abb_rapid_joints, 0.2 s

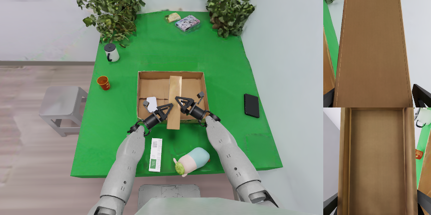R joints -2 -8 14 68 -63 -32 49, 564 -20 231, 53 83 17, 32 0 -95, 78. L joints -4 6 -11 -72 60 29 50, 528 15 223, 57 -80 20, -34 0 94, 89. Torso joints -65. Base. Head 0 63. Camera 161 60 946, 45 0 -89, 0 -100 0
T_ROB_R: MoveAbsJ [-2.4,-8.5,14.0,68.2,-63.2,-32.1,49.1], vmax, fine, tool0;
T_ROB_R: g_MoveTo 78.2;
T_ROB_L: MoveAbsJ [-3.5,5.7,-11.3,-72.1,60.1,29.1,50.4], vmax, fine, tool0;
T_ROB_L: g_MoveTo 88.7;
Set_torso [-65.0];
Set_base [0.0,0.0,0.0];
Set_head [0.0,63.4];

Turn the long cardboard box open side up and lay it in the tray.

T_ROB_R: MoveAbsJ [-2.4,-8.5,14.1,68.2,-63.2,-32.3,49.4], vmax, fine, tool0;
T_ROB_R: g_MoveTo 73.4;
T_ROB_L: MoveAbsJ [-4.9,6.5,-11.0,-73.1,60.1,29.3,51.5], vmax, fine, tool0;
T_ROB_L: g_MoveTo 89.6;
